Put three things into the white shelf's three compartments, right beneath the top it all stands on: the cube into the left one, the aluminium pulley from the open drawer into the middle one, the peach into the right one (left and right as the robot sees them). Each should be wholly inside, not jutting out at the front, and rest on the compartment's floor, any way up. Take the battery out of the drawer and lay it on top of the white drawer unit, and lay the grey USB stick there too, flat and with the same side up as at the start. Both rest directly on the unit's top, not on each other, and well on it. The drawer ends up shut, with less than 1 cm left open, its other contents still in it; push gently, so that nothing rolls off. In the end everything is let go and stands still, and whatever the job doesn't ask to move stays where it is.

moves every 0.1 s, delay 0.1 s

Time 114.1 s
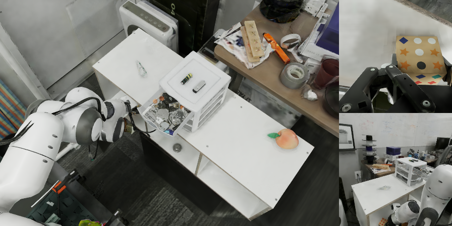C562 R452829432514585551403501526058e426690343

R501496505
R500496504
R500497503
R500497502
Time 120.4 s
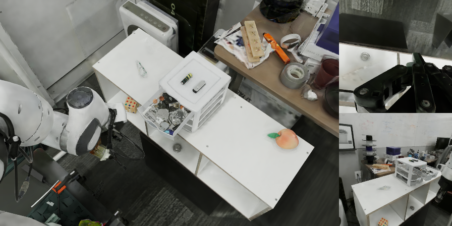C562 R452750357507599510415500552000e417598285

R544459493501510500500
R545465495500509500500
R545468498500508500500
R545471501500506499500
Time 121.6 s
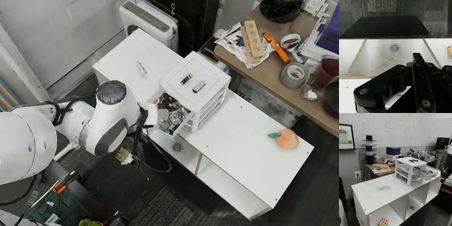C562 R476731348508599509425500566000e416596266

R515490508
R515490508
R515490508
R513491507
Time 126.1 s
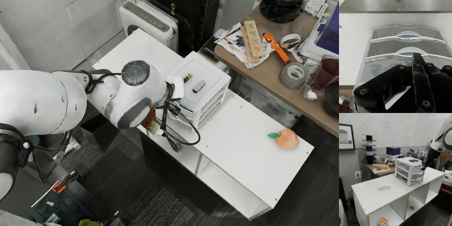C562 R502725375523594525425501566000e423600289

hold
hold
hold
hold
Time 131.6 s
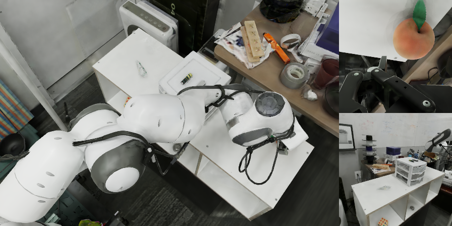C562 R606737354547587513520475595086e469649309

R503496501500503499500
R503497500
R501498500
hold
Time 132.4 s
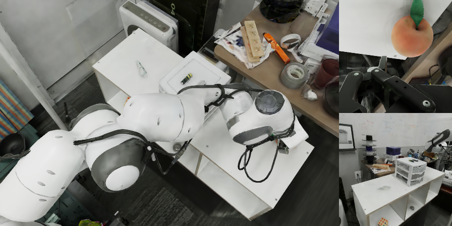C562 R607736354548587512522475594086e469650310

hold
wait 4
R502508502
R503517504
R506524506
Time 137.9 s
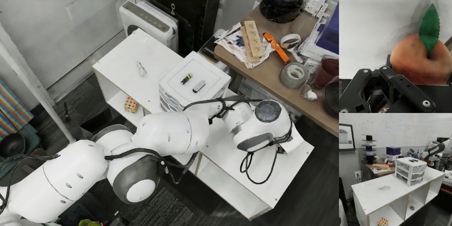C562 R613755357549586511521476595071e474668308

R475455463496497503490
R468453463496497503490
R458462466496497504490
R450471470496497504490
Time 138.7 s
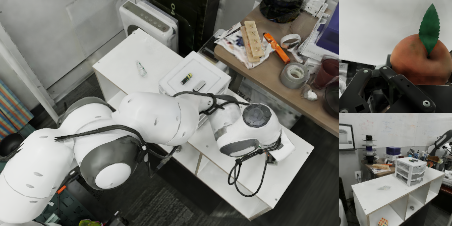C562 R593744343545589507519483597071e463639309

R449482472496496501490
R450481472496496501490
R451480473496496501490
R452480474497497501490
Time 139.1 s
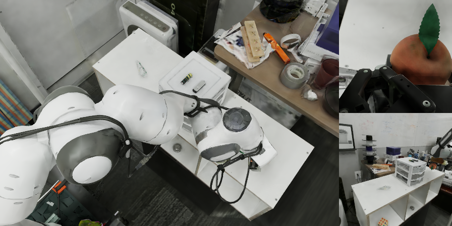C562 R580745338543590505517487598071e457630309

R453480475497497501490
R454480476497497500490
R455480476497497500490
R456480477498497500490
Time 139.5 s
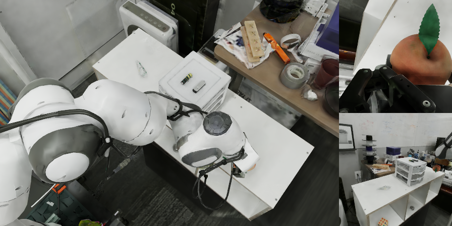C562 R564744331541591502514492599071e448620307

R457481478498497500490
R457481479
R458481480499498500490
R458481481499499500490
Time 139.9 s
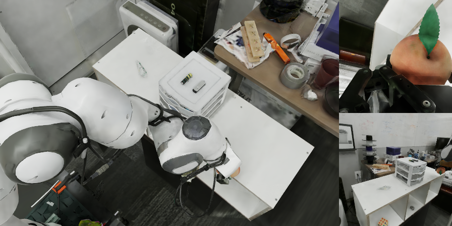C562 R552743326540592499511496599071e440614305

R459484482499499501490
R460486483500499500490
R462495485500499500490
R465501486500498500490
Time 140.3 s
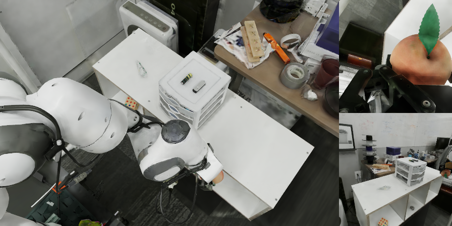C562 R536743320538593496509500600071e432609302

R472512489501498501490
R481519491502498502490
R493526495503499502490
R503530498503499502490
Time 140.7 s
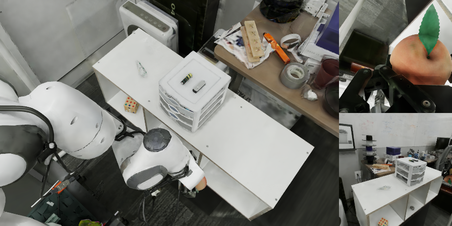C562 R524751316535594496506502600071e431608301

R513533499503498501490
R519537500502498501490
R523540502
R526542504501498501490
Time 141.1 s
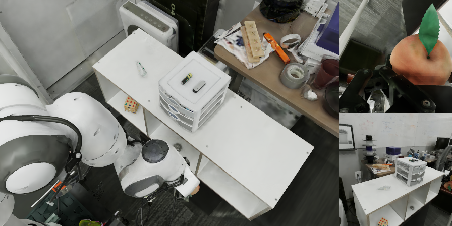C562 R520762315530595499505500600071e440612301

R527544506
R528546506501498501490
R528547506501498501490
R528547506501497501490
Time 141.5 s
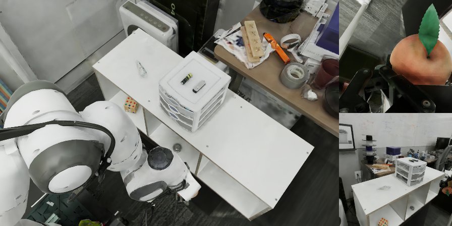C562 R521778316527596499503500600071e453622303

R528547505502497500490
R527548504502497500490
R526548503502497500490
R526549502502498501490
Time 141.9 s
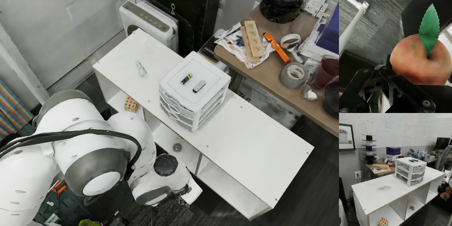C562 R521792316524597500501500600071e462633304

R525549501503500501490
R525549499504502501490
R524548497505504501490
R524549495506506502490
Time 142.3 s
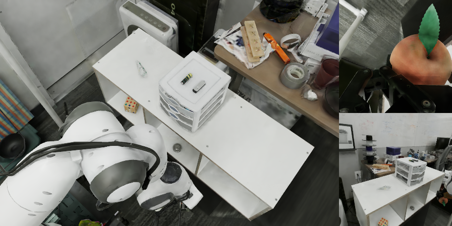C562 R521806315520598501502498600071e471645303

R529547497507507501490
R535546499507508501490
R548537506508506494490
R557529511509503488490
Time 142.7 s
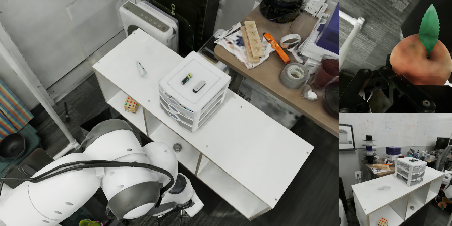C562 R524819313518598505509493599071e478656298

R563519517509502485490
R564513519508501484490
R565508520508501485490
R566505520507501485490
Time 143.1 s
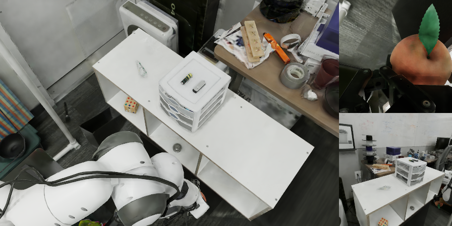C562 R537823318531594511508486599071e481667297

R564504518506501488490
R563504517505501490490
R562504516505501491490
R562504515504501492490
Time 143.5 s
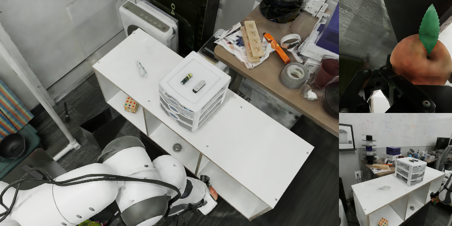C562 R549824324540590515506481598071e481675297

R561505514504501493490
R560505513503501493490
R549504508503501495490
R546504507502501495490
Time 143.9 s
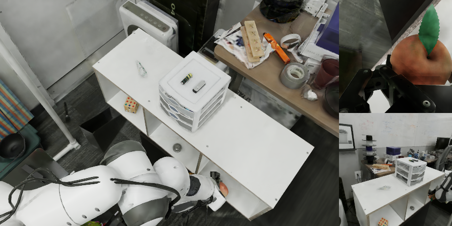C562 R561825328545588518505478597071e481681297

R543503505502501496490
R542502505502501496490
R538501503502501496490
R535502501502501496490
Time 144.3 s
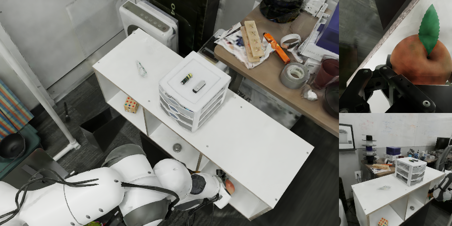C562 R568826331548586519504476597071e481687297

R532503500501501497490
R530503499
R529503499
R526501497
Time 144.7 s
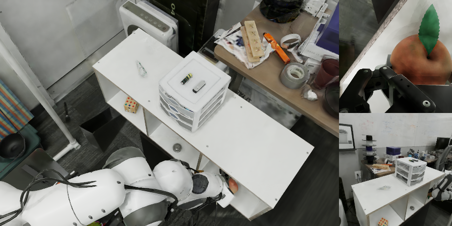C562 R571828333549585519504476597071e480691296

R525502496
R524503496
R523503495
R522502495
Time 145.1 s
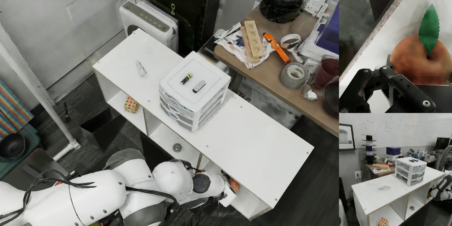C562 R573829334549585520504475597071e480693296

R521500494
R520498493
R518497493
R517497492
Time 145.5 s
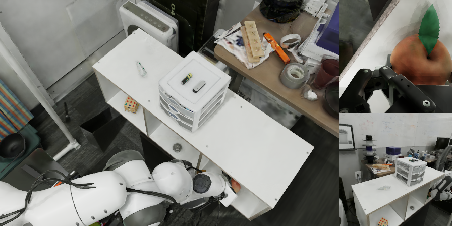C562 R574830334549585520504475597071e479695296

R516497493
R512498496
R507498499
R502499502
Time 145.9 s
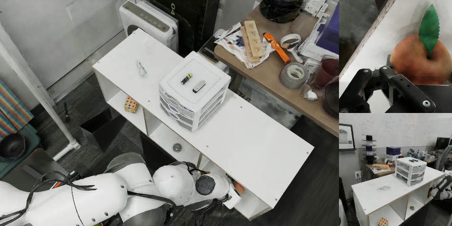C562 R578829331550585519505475597071e480696294

R499500503
R498500502
R498499502
R499499502
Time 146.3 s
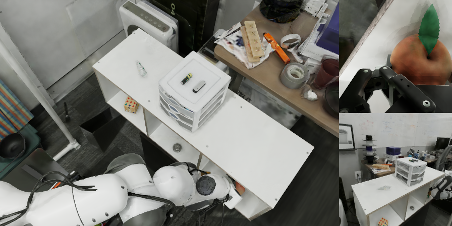C562 R578829332550584519505475597071e480697294

R499499502
R499499501
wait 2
R499499500501500499517
R499499500501500499517
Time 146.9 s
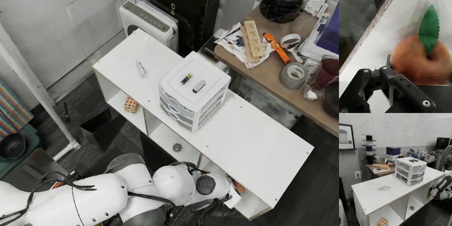C562 R578829332550584519504475597071e479697294

R500499500501500499517
R500499500501500499511
hold
hold
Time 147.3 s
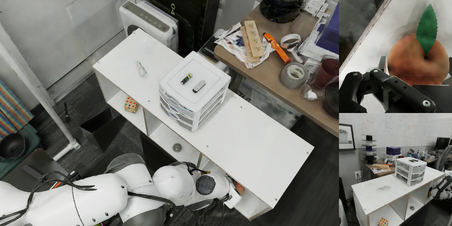C562 R578829332551584519504475597088e479697294

hold
R498501499
R498501498
R499500498
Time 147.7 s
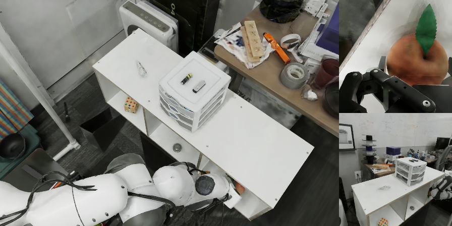C562 R578829332551584520504475597088e479697294

hold
hold
R493498499499500501500
R486496499499499502500
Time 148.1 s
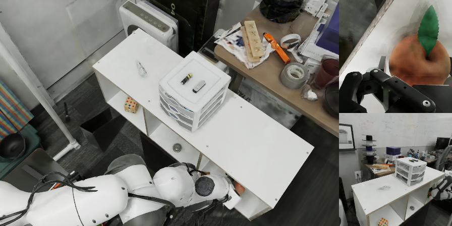C562 R578829332551584520504474597088e480697294

R480495498498499503500
R476492497498499504500
R473490494497499505500
R471489493497498505500
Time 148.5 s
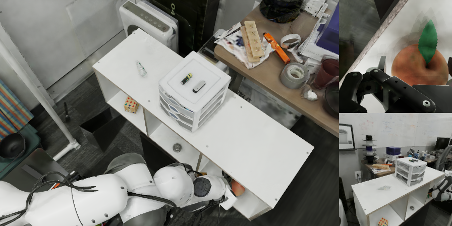C562 R572830331549585520504475597088e480694294

R465489489496499506500
R460489485496499506500
R458490481496500507500
R460490480496500506500
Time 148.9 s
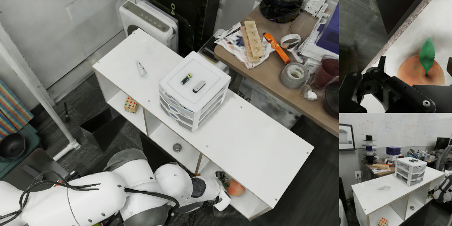C562 R563829328545587519505476597088e481687295

R466490482496500506500
R472490484497500505500
R477490485497501504500
R482491486497501503500
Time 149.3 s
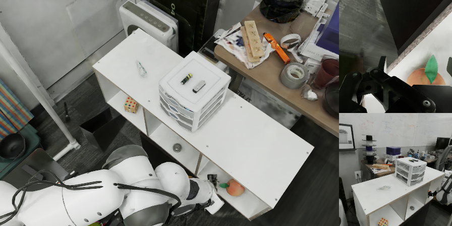C562 R554829325541589517506478597088e482682295

R485492487498501503500
R488493488498501503500
R491493489498501502500
R493493490
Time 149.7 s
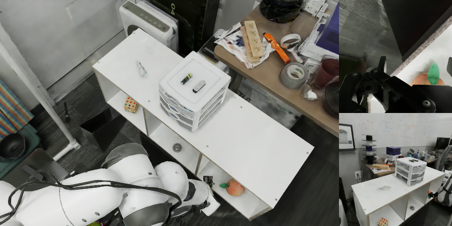C562 R550828323539591516507479598088e482679295

R493493490498501502500
R494494491
R497493492
R499493493
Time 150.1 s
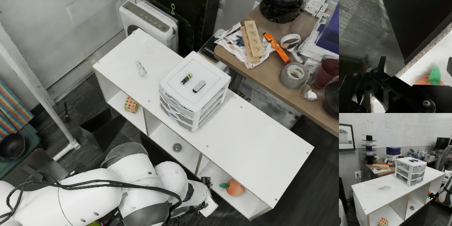C562 R548828322538591516507480598088e482678295

R501494493
R501494494
R502495494
R502495494
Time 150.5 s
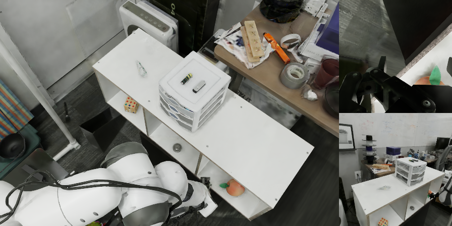C562 R547828321538591516507480598088e482677295

R502495494
R502496495
R501498496
R500500498
